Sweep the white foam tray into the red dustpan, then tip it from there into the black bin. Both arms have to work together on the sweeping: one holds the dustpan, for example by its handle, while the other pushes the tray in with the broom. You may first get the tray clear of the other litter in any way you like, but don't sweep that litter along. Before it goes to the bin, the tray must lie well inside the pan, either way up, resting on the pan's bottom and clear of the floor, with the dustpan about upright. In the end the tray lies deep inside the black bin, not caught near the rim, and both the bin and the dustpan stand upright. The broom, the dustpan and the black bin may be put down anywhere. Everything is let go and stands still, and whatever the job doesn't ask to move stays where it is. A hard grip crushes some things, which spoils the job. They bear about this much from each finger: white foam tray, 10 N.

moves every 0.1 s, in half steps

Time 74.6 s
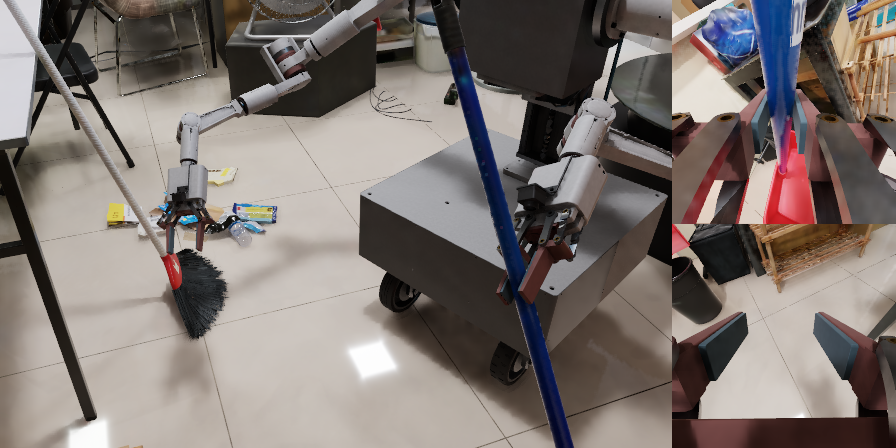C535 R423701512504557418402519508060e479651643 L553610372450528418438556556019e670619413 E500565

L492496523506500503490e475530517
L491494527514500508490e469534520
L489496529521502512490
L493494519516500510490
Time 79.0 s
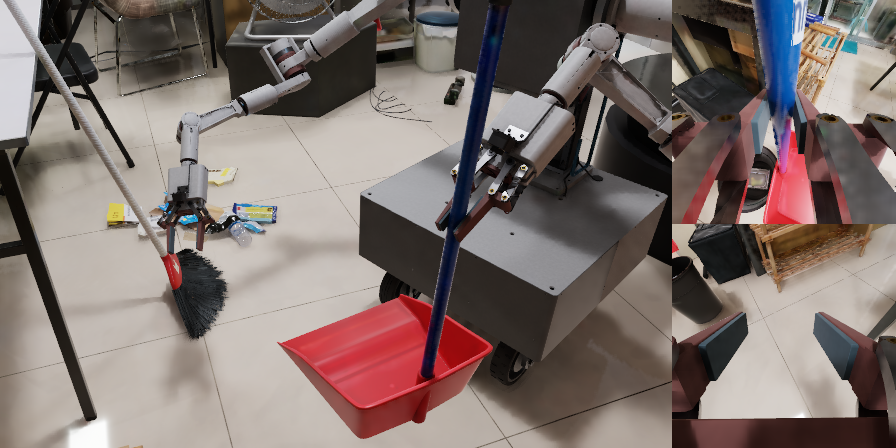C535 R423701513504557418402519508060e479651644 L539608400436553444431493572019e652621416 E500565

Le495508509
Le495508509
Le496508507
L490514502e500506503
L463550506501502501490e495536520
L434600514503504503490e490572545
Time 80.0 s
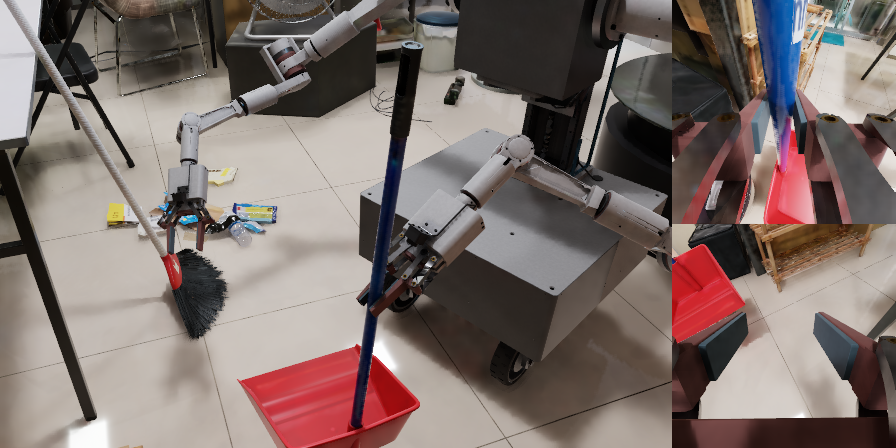C535 R423701513504557418402519508060e479651644 L514654414429549450439493579019e650650440 E500565

L444730654497524492490e517608641
L458708673496528493490e521590640
L477674672497526494490e525568624
L489630650497522494490e520546600
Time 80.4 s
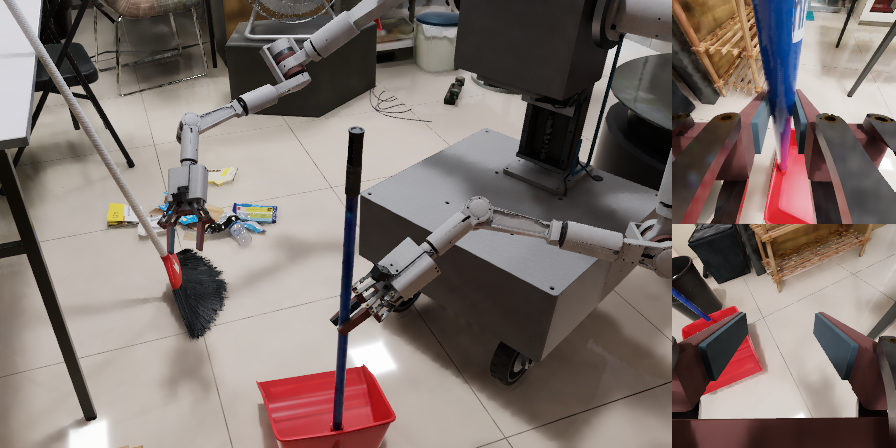C535 R423701513504557418402519508060e479651644 L506694449422550462455499590019e654668466 E500565

L499574593498514496490e513524559
L499528538e506508525
L500504506
hold
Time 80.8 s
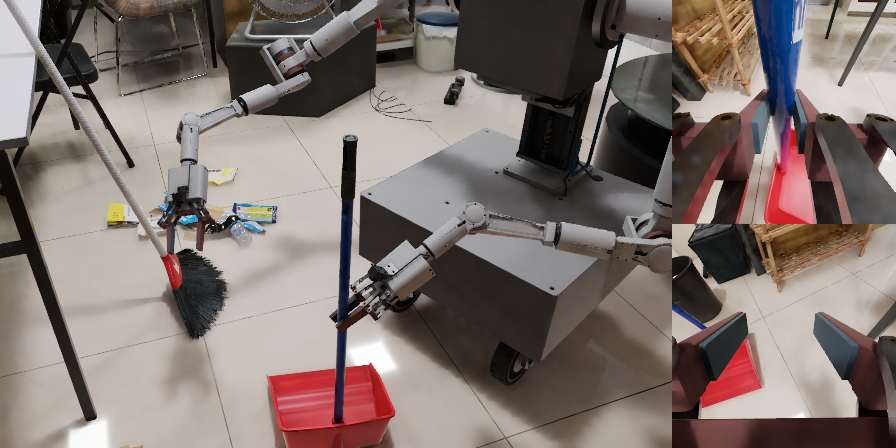C535 R423701513504557418402519508060e479651644 L505700457421551465459500591019e656670473 E500565

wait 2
L500502503
L499502501
L500508500
L501512501e505510532
L500516500e505512538
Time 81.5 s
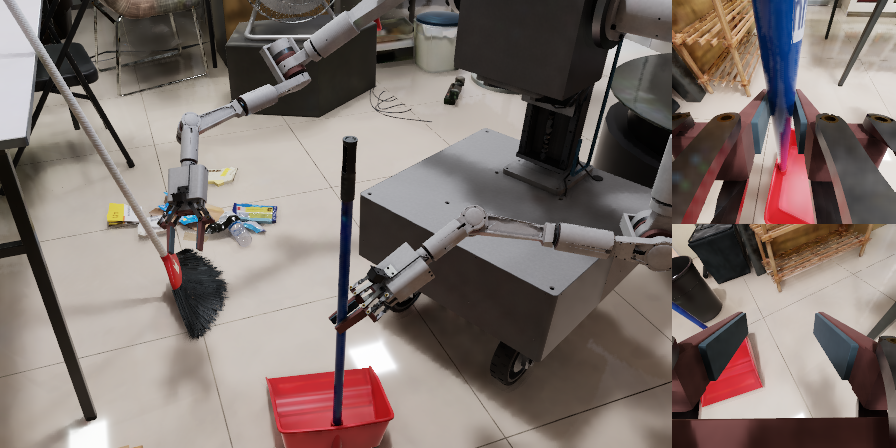C535 R423701513504557418402519508060e479651644 L505702457421550465460500592019e656671476 E500565

L501520501
L501518501
L501516499
L501510499
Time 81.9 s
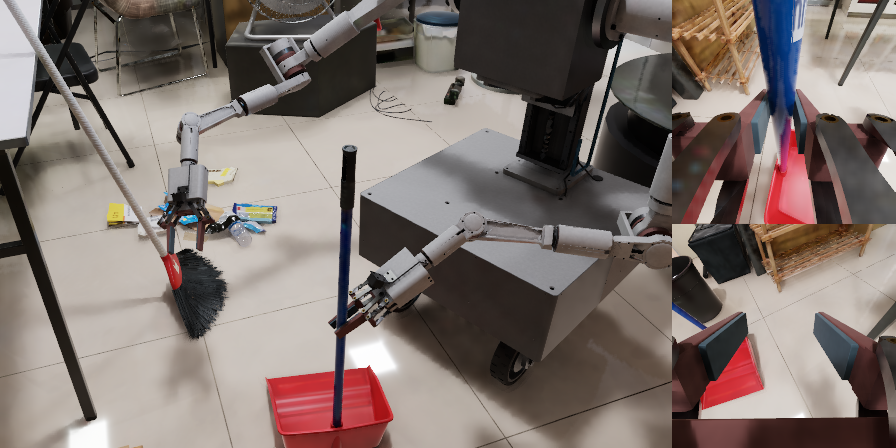C535 R423701513504557418402519508060e479651644 L505704457421550465459498591019e656672479 E500565

L500506500e502504518
L499502501499500499532e499504518
L501502499500500500532
L501500501500502500527
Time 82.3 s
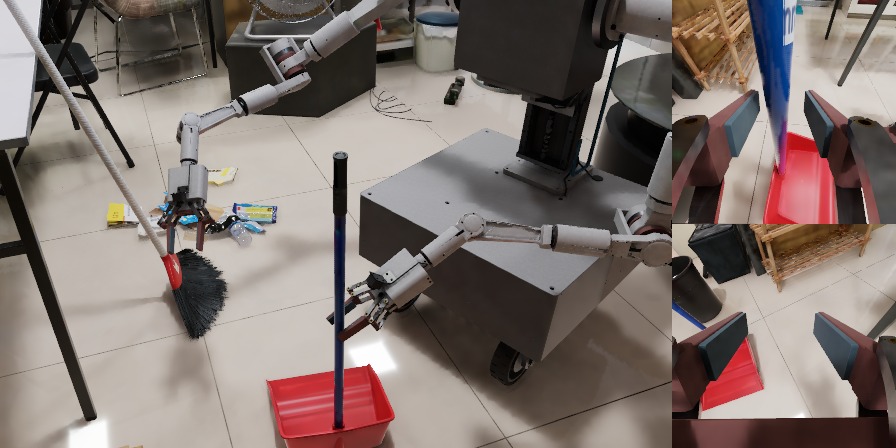C535 R423701513504557418402519508060e479651644 L505705457420550465459498591045e656673481 E500565

L501502501499500499509
hold
hold
hold
L510494504
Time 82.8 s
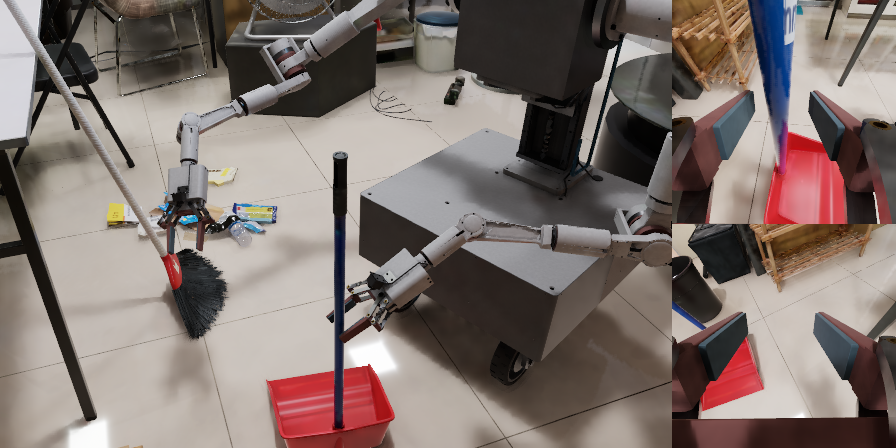C535 R423701513504557418402519508060e479651644 L505705457421550465459498591049e657673481 E500565

L520488508
L513490507
L513492507500500500509
L520488508500500500509
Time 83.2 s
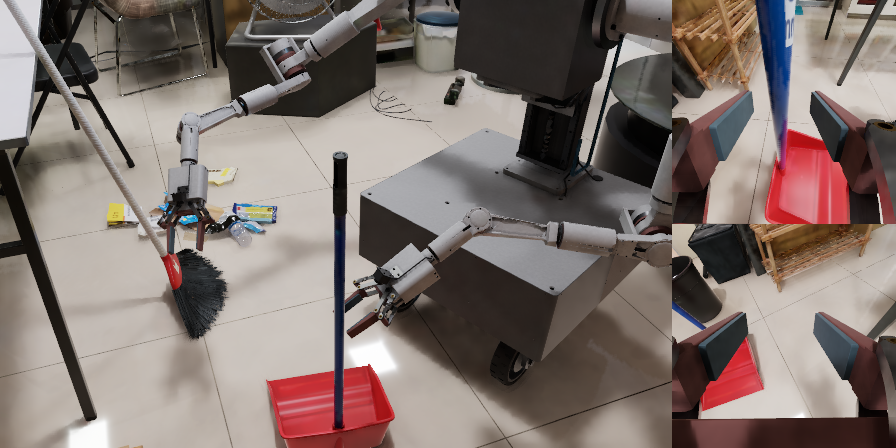C535 R423701513504557418402519508060e479651644 L508702459421550465459498591054e660673482 E500565

L523486511500500500506
L521486509e519506521
L513492507e512504522
L516492507
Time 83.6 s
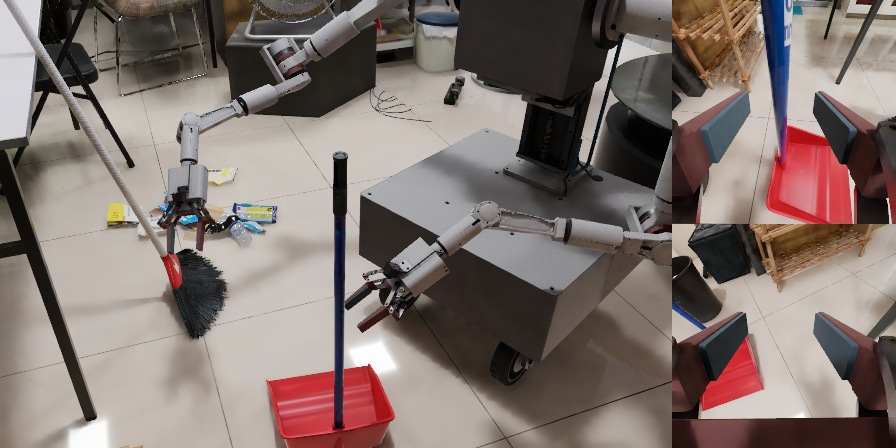C535 R423701513504557418402519508060e479651644 L513700460421550465459498591057e663674484 E500565

L521486509
L513492507
hold
hold
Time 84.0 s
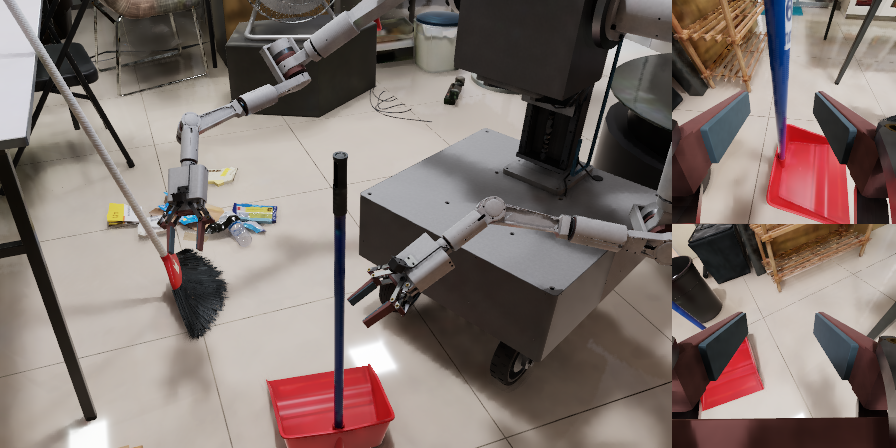C535 R423701513504557418402519508060e479651644 L515699461421550465459498591057e665675485 E500565

hold
hold
hold
hold
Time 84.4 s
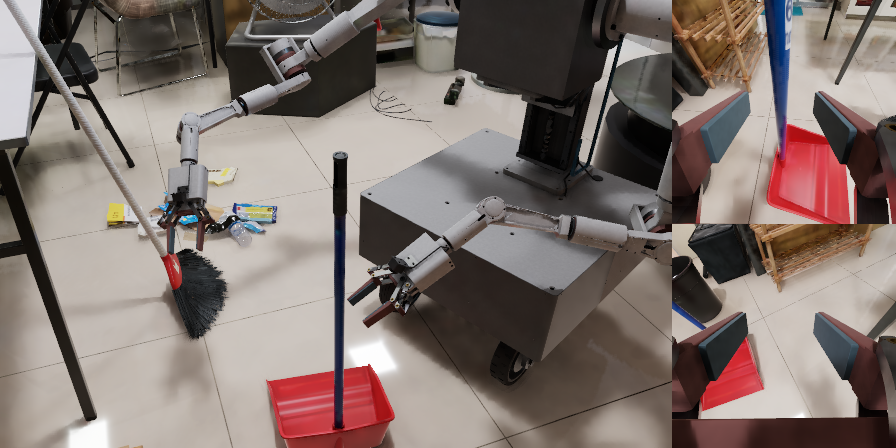C535 R423701513504557418402519508060e479651644 L515699461421550465459498591057e665675485 E500565

hold
hold
hold
hold
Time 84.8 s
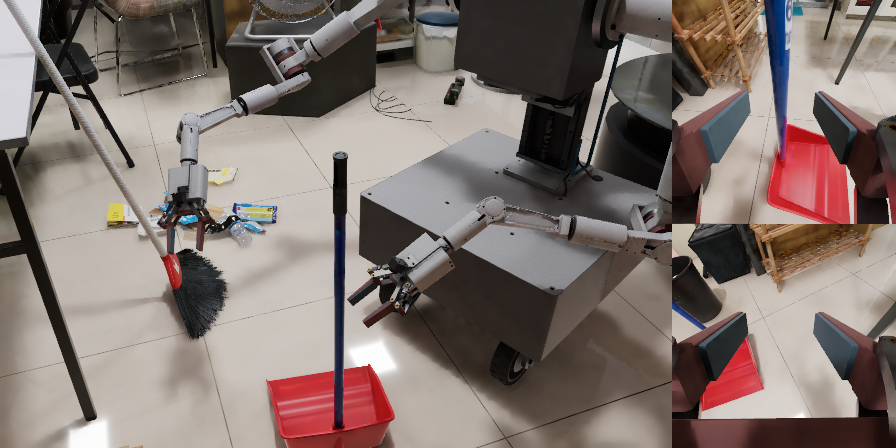C535 R423701513504557418402519508060e479651644 L515699461421550465459498591057e665675485 E500565

hold
hold
hold
hold
